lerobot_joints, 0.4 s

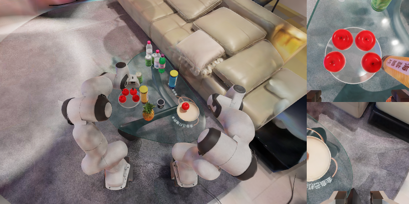R joints -9 -23 -31 -153 -16 132 47, 301 -504 263, 0 0 -100, -51 -86 0, 26. L joints 27 14 -35 -125 11 136 26, 553 173 214, 1 -1 -100, 6 -100 1, 78. Camera -192 -14 1268, 51 -1 -86, -3 -100 0
{"right_j1.pos": -9.4, "right_j2.pos": -23.1, "right_j3.pos": -31.3, "right_j4.pos": -152.9, "right_j5.pos": -15.7, "right_j6.pos": 131.8, "right_j7.pos": 47.5, "right_grip.pos": 34, "left_j1.pos": 26.7, "left_j2.pos": 14.0, "left_j3.pos": -34.9, "left_j4.pos": -124.9, "left_j5.pos": 10.8, "left_j6.pos": 136.4, "left_j7.pos": 26.4, "left_grip.pos": 100}

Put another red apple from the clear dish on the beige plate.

{"right_j1.pos": -9.4, "right_j2.pos": -23.1, "right_j3.pos": -31.3, "right_j4.pos": -152.9, "right_j5.pos": -15.7, "right_j6.pos": 131.8, "right_j7.pos": 47.5, "right_grip.pos": 33, "left_j1.pos": 27.7, "left_j2.pos": 19.9, "left_j3.pos": -31.1, "left_j4.pos": -125.8, "left_j5.pos": 15.3, "left_j6.pos": 142.8, "left_j7.pos": 29.7, "left_grip.pos": 100}
